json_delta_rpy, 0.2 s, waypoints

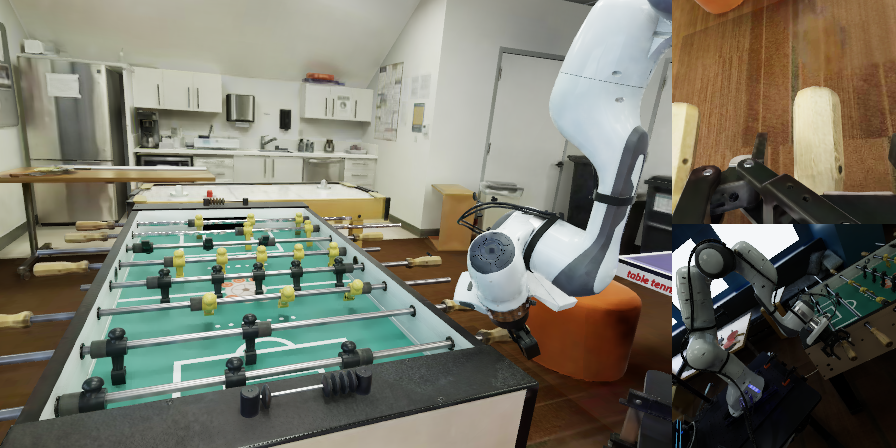R 423 -263 81, -2 -72 -69, -76 46 -45, 88. Camera 257 596 500, 60 -76 -25, -78 -63 6

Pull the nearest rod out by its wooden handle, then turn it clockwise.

{"arm": {"position": {"x": 5.7, "y": -9.4, "z": -10.0}, "rotation": {"roll": 0.4, "pitch": -1.4, "yaw": -0.2}}}
